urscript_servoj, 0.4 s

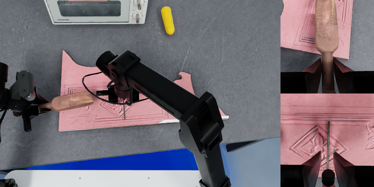R joints 42 123 101 -68 0 39, 300 -27 41, -1 -1 -100, 6 -100 1, 23. L joints 3 84 54 -53 35 76, 263 217 84, 12 -57 -81, -97 -23 2, 21. Camera -3 -4 850, 38 -9 -92, -3 -100 9
servoj([0.7377, 2.1514, 1.7639, -1.1952, -0.0027, 0.6854]) # right
rq_move(189) # right
servoj([0.0467, 1.4662, 0.9437, -0.9230, 0.6121, 1.3289]) # left
rq_move(194) # left

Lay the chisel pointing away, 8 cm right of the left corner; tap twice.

servoj([0.7383, 2.1386, 1.7987, -1.2396, -0.0015, 0.6860]) # right
rq_move(185) # right
servoj([0.0462, 1.4655, 0.9429, -0.9217, 0.6112, 1.3278]) # left
rq_move(255) # left
